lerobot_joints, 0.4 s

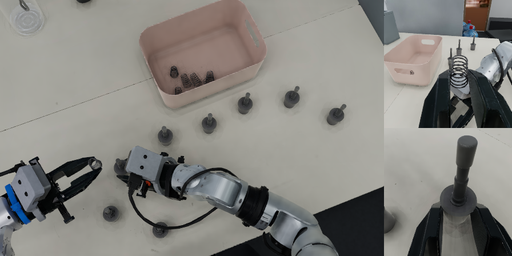R joints -36 -13 38 0 25 39 7, 317 75 38, 49 72 -50, 82 -57 -2, 26. L joints -26 56 3 -4 -50 26 -67, 291 111 216, 25 -97 -8, -97 -25 2, 17. Camera 73 17 954, 29 -10 -95, -32 -95 0
{"right_j1.pos": -35.8, "right_j2.pos": -13.2, "right_j3.pos": 38.4, "right_j4.pos": 0.4, "right_j5.pos": 25.4, "right_j6.pos": 38.8, "right_j7.pos": 7.3, "right_grip.pos": 32, "left_j1.pos": -26.4, "left_j2.pos": 56.3, "left_j3.pos": 3.1, "left_j4.pos": -3.9, "left_j5.pos": -50.4, "left_j6.pos": 25.6, "left_j7.pos": -66.5, "left_grip.pos": 21}

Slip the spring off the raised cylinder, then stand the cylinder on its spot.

{"right_j1.pos": -34.8, "right_j2.pos": -10.3, "right_j3.pos": 41.0, "right_j4.pos": 8.1, "right_j5.pos": 22.0, "right_j6.pos": 31.5, "right_j7.pos": 6.7, "right_grip.pos": 15, "left_j1.pos": -25.5, "left_j2.pos": 56.8, "left_j3.pos": 4.6, "left_j4.pos": -2.9, "left_j5.pos": -51.0, "left_j6.pos": 24.8, "left_j7.pos": -67.6, "left_grip.pos": 3}
